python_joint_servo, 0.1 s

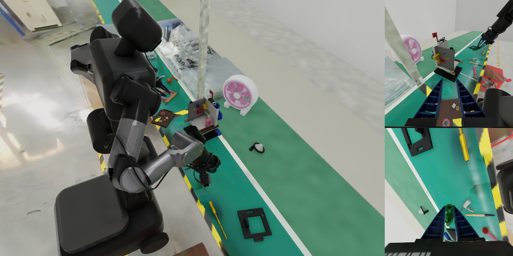R joints 33 -50 -10 -139 -34 66 46, 247 -359 116, 45 -4 -89, -81 39 -43, 18. L joints 40 43 3 -125 -57 -45 8, 226 165 198, 56 -78 -27, -81 -58 2, 30. Camera -130 -892 1081, 31 62 -73, 90 -43 1
right.servo_j([0.576, -0.868, -0.181, -2.425, -0.594, 1.152, 0.807])
right.gripper.move(0.018)
left.servo_j([0.695, 0.751, 0.058, -2.186, -0.998, -0.788, 0.132])
left.gripper.move(0.030)

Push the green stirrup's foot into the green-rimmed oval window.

right.servo_j([0.479, -0.831, -0.219, -2.393, -0.800, 1.235, 0.958])
right.gripper.move(0.000)
left.gripper.move(0.031)
